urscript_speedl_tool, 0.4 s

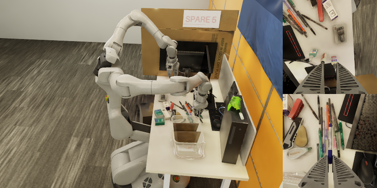R 416 1178 1443, 2 98 21, 99 -5 15, 12. L 261 1050 1787, 12 94 32, -94 1 34, 37. Base. Camera 1245, 0 56 83, 100 0 0

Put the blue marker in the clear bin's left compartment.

speedl(in_tool([0.000, 0.000, -0.003, 0.00, 0.00, 0.00]), a=5) # right
rq_move(248) # right
speedl(in_tool([0.000, 0.000, 0.000, 0.00, 0.00, 0.00]), a=5) # left
rq_move(174) # left
set_base([0.000, 0.000, 0.000])
